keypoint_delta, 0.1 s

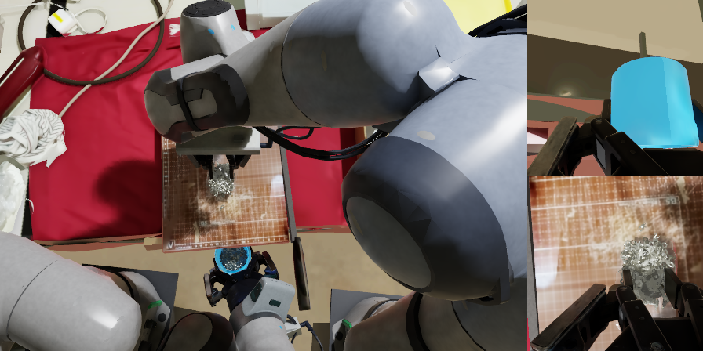R -83 824 281, -1 92 -39, -100 -2 -2, 35. L -63 921 132, -27 66 71, -93 0 -36, 72. Camera 907, 0 95 32, 100 0 0

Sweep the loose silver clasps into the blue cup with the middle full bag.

R490512541471498496542500497 L480497496538500513462500484
